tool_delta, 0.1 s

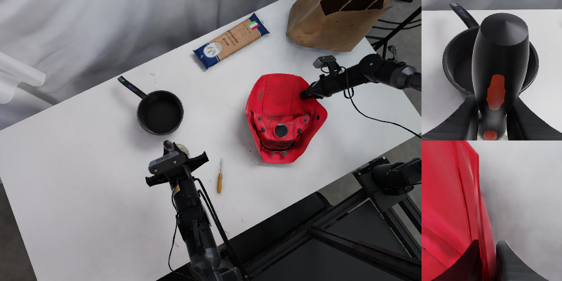R 321 825 320, -53 85 -1, 79 49 35, 8. L -107 686 109, -32 54 78, 92 -3 40, 19. Camera 896, 0 98 19, 100 0 0

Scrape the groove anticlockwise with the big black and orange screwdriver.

R500500500500500500492 L469498519500498501481
